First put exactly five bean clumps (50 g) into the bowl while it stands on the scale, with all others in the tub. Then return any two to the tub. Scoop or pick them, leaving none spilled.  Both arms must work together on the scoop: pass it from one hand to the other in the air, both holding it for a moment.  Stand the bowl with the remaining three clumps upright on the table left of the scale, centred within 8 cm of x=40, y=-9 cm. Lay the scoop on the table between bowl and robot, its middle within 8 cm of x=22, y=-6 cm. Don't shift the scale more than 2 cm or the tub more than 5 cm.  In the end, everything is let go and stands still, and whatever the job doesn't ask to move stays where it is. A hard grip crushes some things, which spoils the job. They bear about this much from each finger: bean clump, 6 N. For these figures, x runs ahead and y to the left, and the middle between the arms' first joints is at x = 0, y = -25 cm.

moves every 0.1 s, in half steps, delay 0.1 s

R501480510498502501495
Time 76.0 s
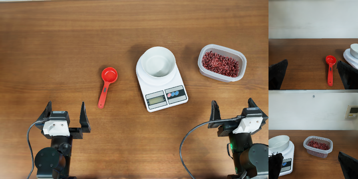C570 R568682306495508600600500505094 L448682305500511599600499500095

R503458519497504503495
R506462547478508505495
R507464570464514510495
R515492599435522513495
R525504617418530514495
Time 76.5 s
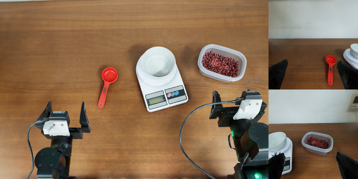C570 R569684316500538593600502499085 L448682305500511599600499500095

R526500630416532515495
R525492636421534514495
R525488633433532514495
R523492630442532512495
R518502602451528510495
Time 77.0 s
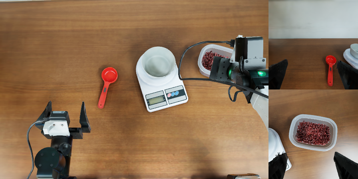C570 R572691337508588548598502481078 L448682305500511599600499500095

R513508581457524510495
R504528549475516508495
R494548531491508505495
R491542511498504504495
R491532505498502504495
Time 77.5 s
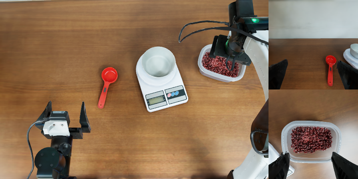C570 R574698348509597522596497471069 L448682305500511599600499500095

R493522501498500504495
R494514502500500503495
R494510502500500503495
R494508502500500503495
R494508502500500503495
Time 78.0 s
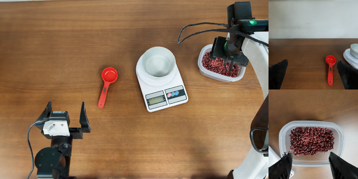C570 R573700348509597521596498470060 L448682305500511599600499500095

R494508502
R494508502
R496508501
R497506500
R498504501
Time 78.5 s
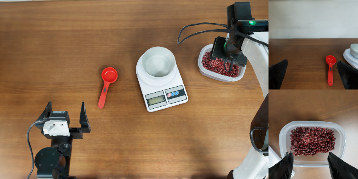C570 R573701349508597521596498471057 L448682305500511599600499500095

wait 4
R498510501
R498518501500502500500
R497540500
R497558500497504500500
R496560498
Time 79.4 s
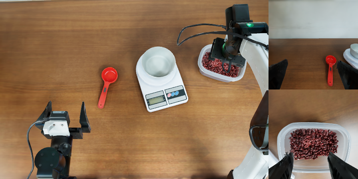C570 R573705350508597522595499470057 L448682305500511599600499500095

R496554495
R496538495
R496528495
R496522495
R496522498
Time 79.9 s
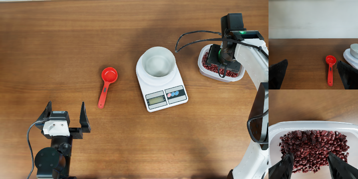C570 R573714350508597521595499468057 L448682305500511599600499500095

R496520498
R496520495
R495516491496500498495
R495514491496500498495
R496512493496500498495
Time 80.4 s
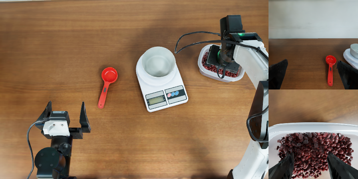C570 R573716350508597522595500467052 L448682305500511599600499500095

R496512493496500498495
R496510493496498498495
R495510491497498500495
R494510492497498500495
R496508493496498498495
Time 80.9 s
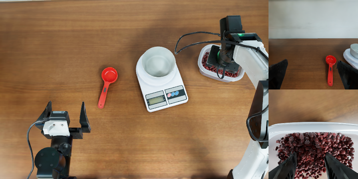C570 R573717350508597522594500467045 L448682305500511599600499500095

R496508493496498498495
R496506493497498497495
R496506493496498498495
R495508491496498498509
R494508492
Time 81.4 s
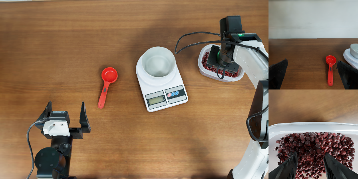C570 R573717350508597522594500467043 L448682305500511599600499500095

R495506494
R496506493
R494458508507498499500
R494410524517498499500
R494374521517498499500
R494342521520498499500
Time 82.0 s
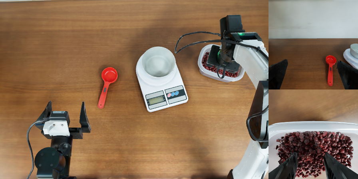C570 R573715350508598521594500467043 L448682305500511599600499500095

R483328517520498499500
R474330509518498500500
R433386501507484499500
R401438494497474500500
R361464486493462501500
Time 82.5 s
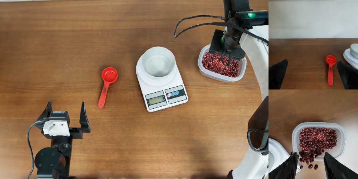C570 R567692350506597522596500471043 L448682305500511599600499500095

R341476485493458501500
R344480482493460501500
R352476483494464502500
R378480488497472503500
R393486491498476504500
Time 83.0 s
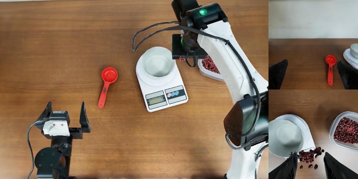C570 R533690346501599515600499501043 L448682305500511599600499500095

R424516488496482501500
R449540486493486498500
R474522488497492500500
R488500492504496502500
R495502494501498502500
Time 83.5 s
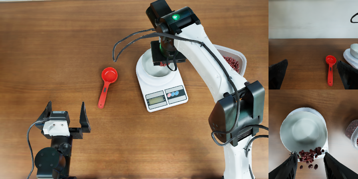C570 R523695343500599511600499510043 L448682305500511599600499500095

R498512494499498498500
R496504495
R496500495
R495498497
R495496497
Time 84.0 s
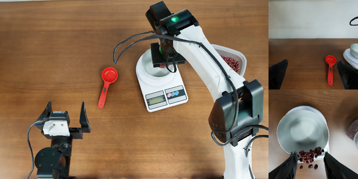C570 R523697343500599510600499510043 L448682305500511599600499500095

R495496497
R496496498
R495496497
R495496497
R495496497
R495496497
R495496497
R496496498
hold
hold
R500496500
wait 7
R497504503
R494512505
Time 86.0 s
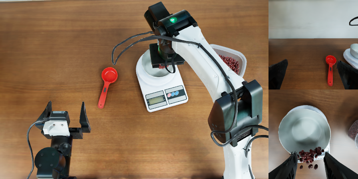C570 R522697343500599510599499511043 L448682305500511599600499500095

R486530509500498500500
R481548508
R482560507496498498500
R488566502492498496500
R497562500493498498500
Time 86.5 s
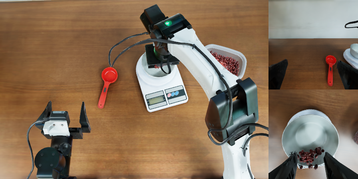C570 R519702345499599513599500512043 L448682305500511599600499500095

R500556500
R502544496
R503536497495500497500
R503526497
R502522499
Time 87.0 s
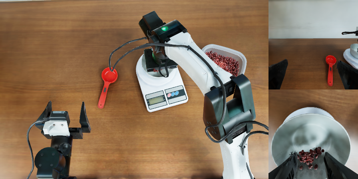C570 R518709345499599512599499512043 L448682305500511599600499500095

R502518499496500498514
R502516499496500498511
R502516499496500498505
R502516499
R502516499
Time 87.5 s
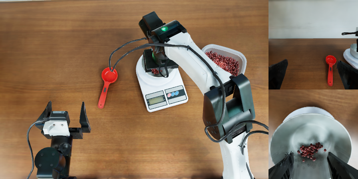C570 R518709345499599512599499512055 L448682305500511599600499500095

R502516499
R502512499
R500506500
hold
hold
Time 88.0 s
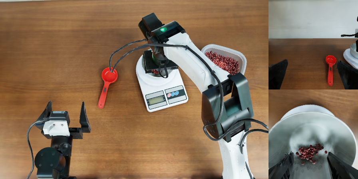C570 R518711345500599510599499512055 L448682305500511599600499500095

hold
R496476508504500502500
R493454516505500503500
R494424518508500504500
R497404518508500504500
R511396517505502503500
R521392522505504503500
R553408510505512503495
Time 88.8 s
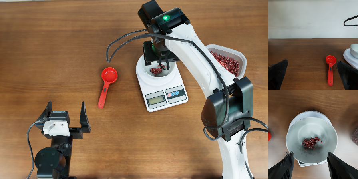C570 R518694346500599511599499512055 L448682305500511599600499500095

R582422499504520505495
R621450495501530504495
R642454495505536506495
R652464495505540506495
R653474492504540505495
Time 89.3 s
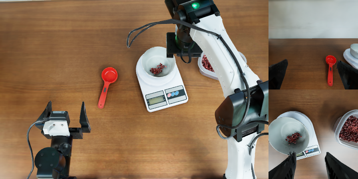C570 R537690346501600508600499496047 L448682305500511599600499500095

R640480489503536503495
R627482490503532503495
R603504492500526503495
R589528494494524502495
R557522494500516503495
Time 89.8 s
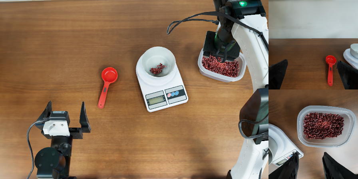C570 R564693345503600503596498471038 L448682305500511599600499500095

R537512498507508502495
R510524494501500502495
R498528491497496503500
R499514496
R502506496
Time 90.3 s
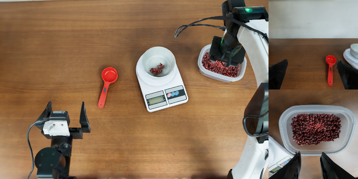C570 R569701344503600501594498467031 L448682305500511599600499500095

hold
R503500497
R504500499
R504500499
R504500499
R504500499
R504500499
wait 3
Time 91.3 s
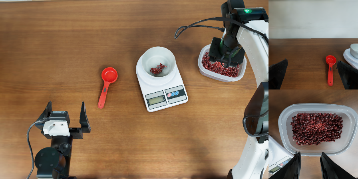C570 R568701344502600501595499469031 L448682305500511599600499500095

hold
hold
R503506500
R503516500500504500500
R506538498
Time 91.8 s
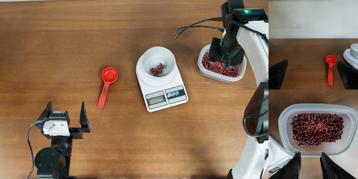C570 R568702344502600501595499469031 L448682305500511599600499500095

R509554498499506498500
R506558495497506500500
R503554495
R503546495
R503538495496504498500
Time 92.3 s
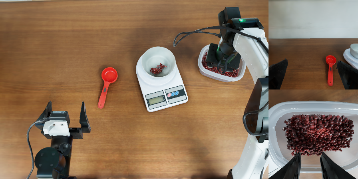C570 R569712344501600503595499469031 L448682305500511599600499500095

R502532496
R502528496
R502528496
R502526496496504498500
R503522495494504500495
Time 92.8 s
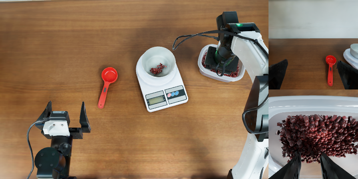C570 R569716345501600504595500469031 L448682305500511599600499500095

R504520492494504500495
R502516490494504500495
R502516490494504500495
R502514490493504498495
R502514490494504500495
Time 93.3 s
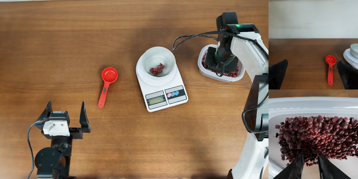C570 R569717345501600504595500469023 L448682305500511599600499500095

R502514490494504500495
R502514490494504500495
R502512490494504500509
R502512490493504498500
R502512490493504498500
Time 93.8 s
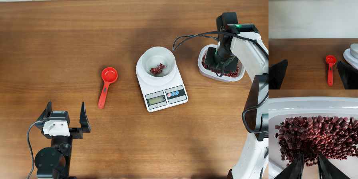C570 R569717345501600504595500469022 L448682305500511599600499500095

R502512493494504500500
R502512493494504500500
R502512493494504500500
R502512493494504500500
R501468507504504499500
R501422520513504500500
R501386520514504498500
R501360520516504500500
R492344515517504499500
R485344510516504500500
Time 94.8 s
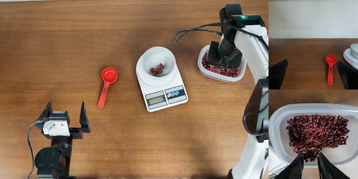C570 R569705345501600503595499468022 L448682305500511599600499500095

R447370505518492500500
R407396505521478500500
R358446499514464498500
R336482497509458498500
R343488493506460498500
